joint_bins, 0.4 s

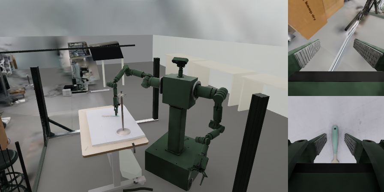R joints 49 9 98 90 -81 57 -124, 312 -661 39, 0 0 -100, 81 58 0, 51. L joints -78 -89 104 -102 20 45 -22, 603 437 -125, 74 3 -67, 2 -100 -3, 85. Torso joints 0. Base. Camera 1738 804 994, -75 -56 -34, -60 80 0

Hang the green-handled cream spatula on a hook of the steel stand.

121 130 127 127 130 120 127 157 128 128 128 128 128 128 128 255 128 128 128 128
